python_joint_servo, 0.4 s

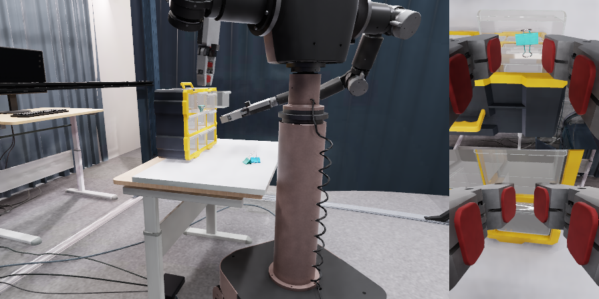R joints -68 87 -147 51 -32 12 -130, 606 17 152, 54 77 -34, 81 -58 -2, 26. L joints -36 102 16 -48 -124 98 76, 417 189 337, 11 7 -99, -71 70 -2, 51. Camera -808 679 355, 88 -42 -23, -43 -90 0
right.servo_j([-1.191, 1.522, -2.573, 0.888, -0.558, 0.215, -2.271])
right.gripper.move(0.026)
left.servo_j([-0.630, 1.785, 0.272, -0.831, -2.163, 1.719, 1.320])
left.gripper.move(0.051)

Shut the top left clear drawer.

left.servo_j([-0.637, 1.806, 0.252, -0.833, -2.187, 1.717, 1.285])
